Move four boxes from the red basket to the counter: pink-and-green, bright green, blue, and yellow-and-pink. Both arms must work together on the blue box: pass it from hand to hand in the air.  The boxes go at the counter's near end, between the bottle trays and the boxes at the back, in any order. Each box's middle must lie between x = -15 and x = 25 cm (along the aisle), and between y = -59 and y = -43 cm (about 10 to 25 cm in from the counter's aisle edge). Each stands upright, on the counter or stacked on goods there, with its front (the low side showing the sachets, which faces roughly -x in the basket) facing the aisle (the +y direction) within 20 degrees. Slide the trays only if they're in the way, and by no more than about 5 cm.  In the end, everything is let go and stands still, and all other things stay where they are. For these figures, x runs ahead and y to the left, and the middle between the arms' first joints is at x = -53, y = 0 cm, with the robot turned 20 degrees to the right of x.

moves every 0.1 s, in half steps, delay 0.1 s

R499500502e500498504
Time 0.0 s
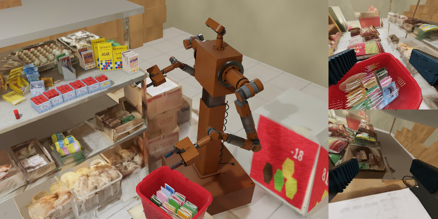C535 R455784742412535468457473586088e571799810 L504802554413539469467501594088e636808596

R498500514e500490520
R498496525504498502500e498480540
R499492532505496502500e494468559
R498488540506496501500e488456573
R496480544508492501500e482444586
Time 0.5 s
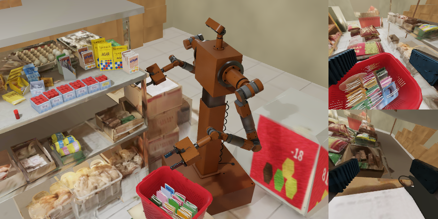C535 R455782746413535466455471585088e569793821 L504802554413539469467501594088e636808596

R497472542508490501500e478428595
R500466539508488501500e472412604
R502456531510486502500e465396605
R504452521509484500500e456382601
R508446508507480499500e448368593
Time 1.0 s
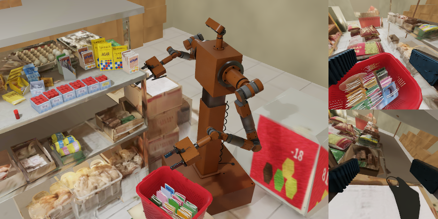C535 R456772754417536457446467578088e560771845 L504802554413539469467501594088e636808596

R512446492508476497500e441358581
R519448476509474495500e427350566
R526448461510472493500e419346550
R534452447508470491500e410344531
R541458435507470488500e407348512
